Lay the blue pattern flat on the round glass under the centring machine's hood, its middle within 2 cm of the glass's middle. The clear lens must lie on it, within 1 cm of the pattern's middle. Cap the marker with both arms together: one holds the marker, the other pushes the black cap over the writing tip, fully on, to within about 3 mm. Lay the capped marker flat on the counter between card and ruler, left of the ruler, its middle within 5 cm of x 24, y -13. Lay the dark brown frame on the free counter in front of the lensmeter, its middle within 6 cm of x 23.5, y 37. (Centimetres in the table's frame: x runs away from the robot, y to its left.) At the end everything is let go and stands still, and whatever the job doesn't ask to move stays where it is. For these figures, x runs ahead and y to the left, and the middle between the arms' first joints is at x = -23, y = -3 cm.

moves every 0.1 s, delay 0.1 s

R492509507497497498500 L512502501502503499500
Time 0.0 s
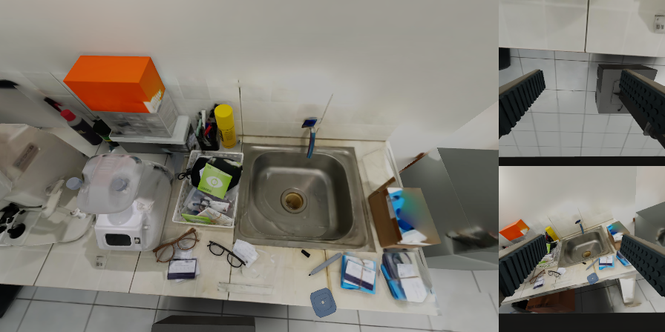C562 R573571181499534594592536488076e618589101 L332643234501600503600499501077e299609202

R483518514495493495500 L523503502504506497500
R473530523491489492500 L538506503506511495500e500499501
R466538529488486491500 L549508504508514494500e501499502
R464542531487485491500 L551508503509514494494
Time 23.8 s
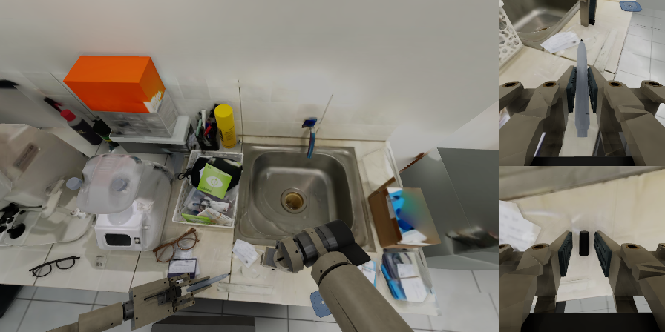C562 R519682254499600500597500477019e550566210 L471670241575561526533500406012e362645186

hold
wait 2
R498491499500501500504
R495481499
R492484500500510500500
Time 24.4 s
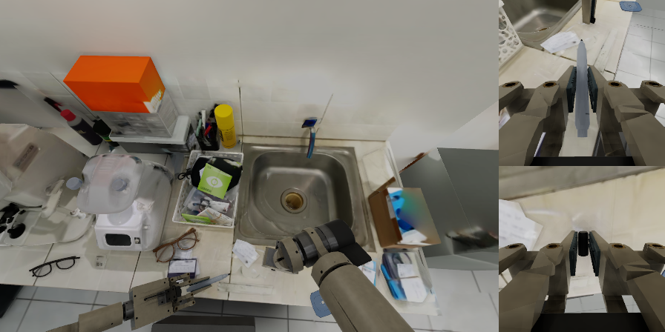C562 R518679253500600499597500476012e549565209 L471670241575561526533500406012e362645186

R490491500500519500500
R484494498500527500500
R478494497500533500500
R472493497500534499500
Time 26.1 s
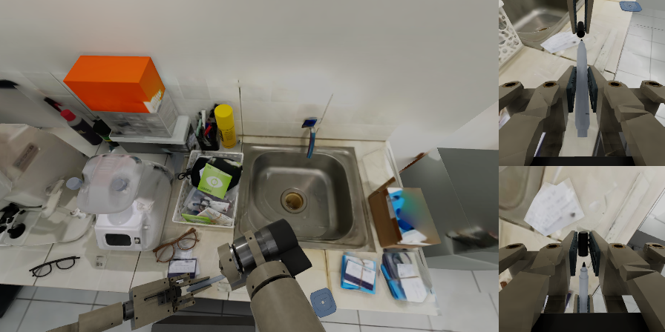C562 R492671249499600499534500406012e528561205 L471670241575561526533500406012e362645186

R488500495
R488500496
R489500496
R490500497
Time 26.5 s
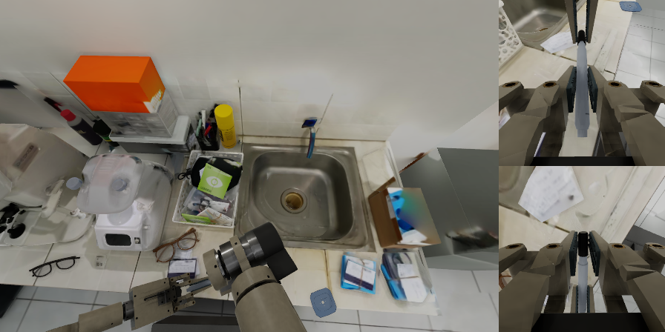C562 R487671247499600499534500406012e525561204 L471670241575561526533500406012e362645186

R491500497
R495500498
R498500499
hold
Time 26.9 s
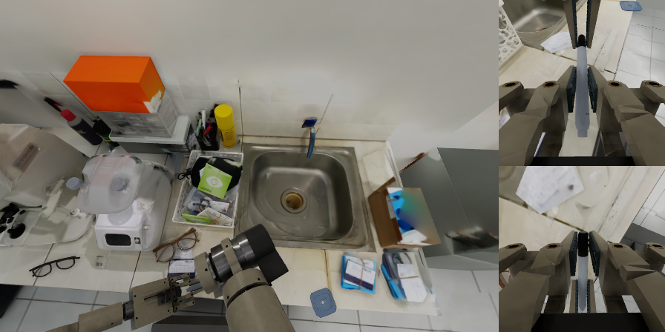C562 R485671246500600499534500406012e523562204 L470670241574562526533500406013e362645186

hold
R499499500500500500524
R499498500500500500524
R500494500500500500518
R500490500
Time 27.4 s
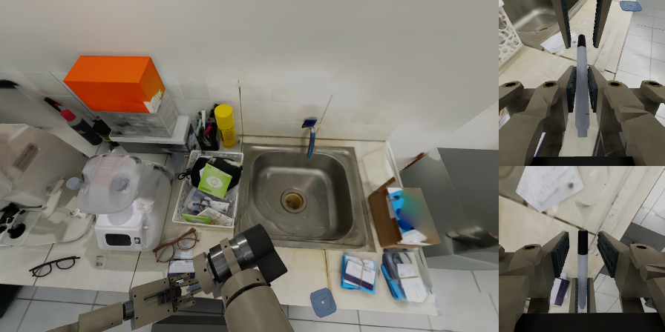C562 R484671246500600499534500406034e523561204 L470670241575562526533500406013e362645186

R511487498
R523486495
R540494492501501500510 L500501504500494500490
R553503489501501500510 L499503508500487500490
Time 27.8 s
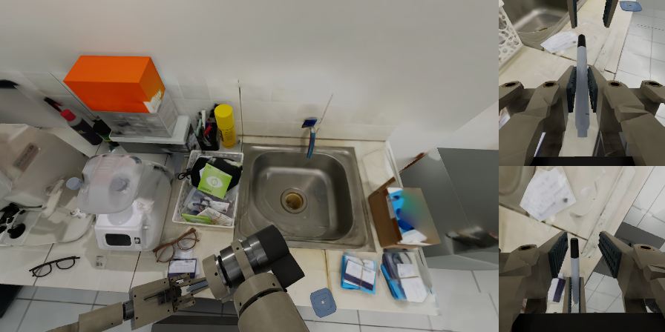C562 R491666244499600500534500406037e529555203 L470670241574562527535500406013e363645185

R557505488500501500514 L499505510500481500490
R557505488500501500509 L499506512500478500490
R557506487500501500512 L500507511499478499490
R557506487500501500508 L500507511499478499490
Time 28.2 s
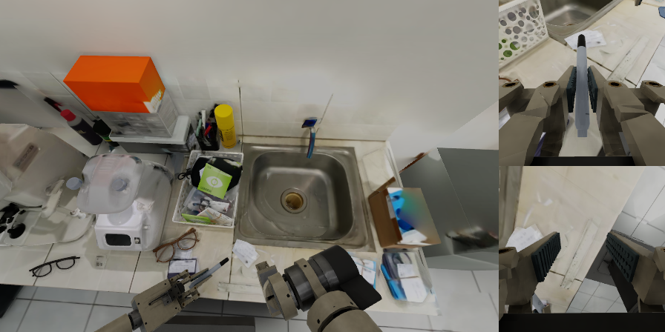C562 R515669239499600500533500406053e547547201 L470672247563561548561500421012e371648176

R557506487500502500512 L501510508500485500490e512496494
R557506487499502500508 L502513506500492500490
R556506488499501500512 L501514504500496500490
R555506488500501500508 L501513501
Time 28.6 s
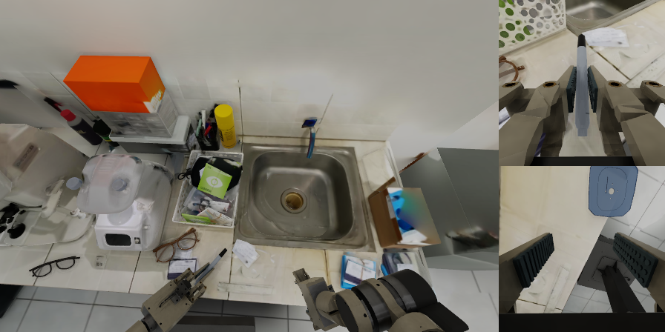C562 R540671233499600500531500405066e564544197 L470677251552561559575499434012e376648172

R542505490500501500509 L500509500500500500520
R529503493500501500505 L499504500500500500520
R515501497 L499501500500500500517
R504500499
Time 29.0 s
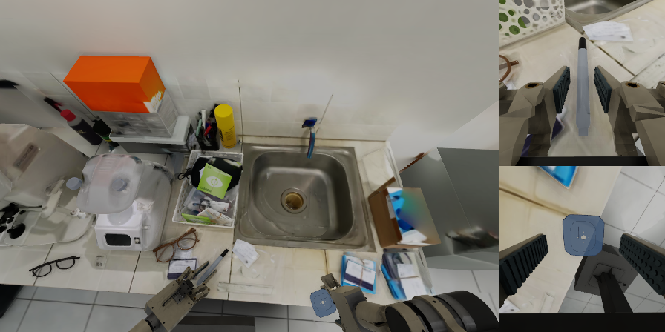C562 R555673229499600500530500405075e576545192 L470680251552561559575499434029e375648171

hold
hold
hold
hold
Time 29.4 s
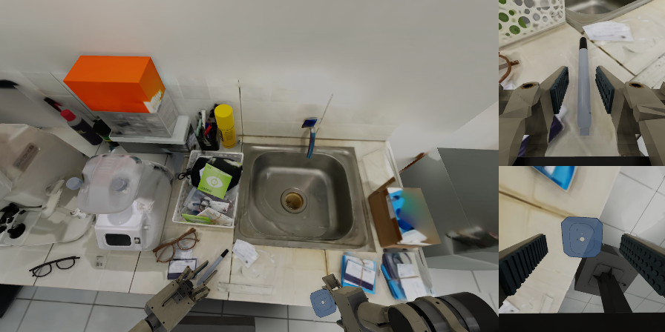C562 R556673229499600500530500405075e577545192 L470680251552561559575499434031e375649171

hold
R500512501 L498489495
R500523502 L495478490
R500523500 L498482482503503497516
R500520499 L501488475507506494516
R500514499 L501494471507506493528
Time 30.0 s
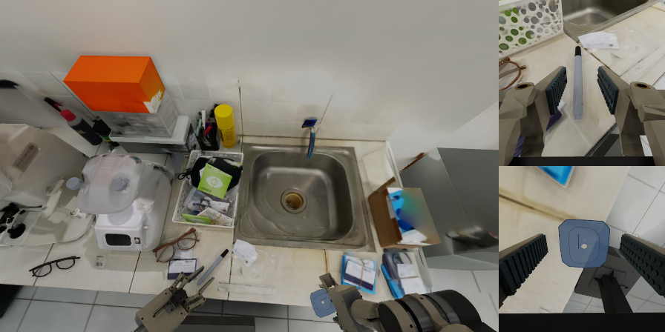C562 R556681229499600500530500405075e576550196 L469673245556557560573499432040e373652168

R500510500 L501496470507506492519
R500505500500500500495 L501498473507506493524
R500502499500500500495 L500499476505505495514
R500501500500500500492 L500500487502503498509
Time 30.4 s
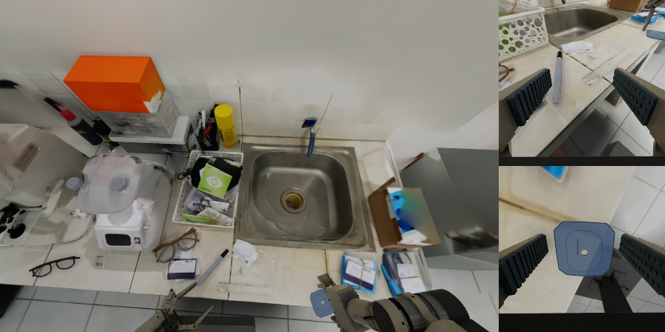C562 R556685229499600500530500405073e576552197 L470670233567544560567499426070e366660156

R500500500500500500492 L500501496
R500500500500500500492 Le502500496
R500500500500500500492
R500500500500500500492
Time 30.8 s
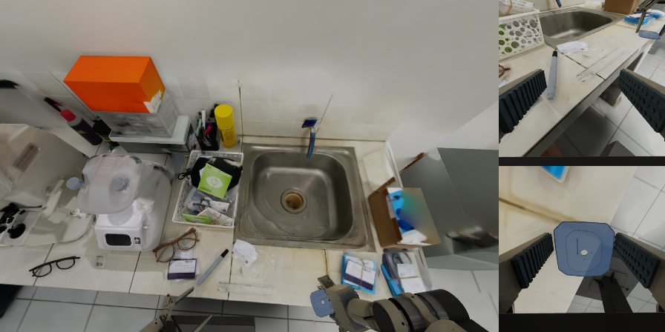C562 R556685229499600500530500405065e576552197 L470670231568543559565500424075e365661152

R500500500500500500495
R500500500500500500492
R500499499500500500495
R500500500500500500492
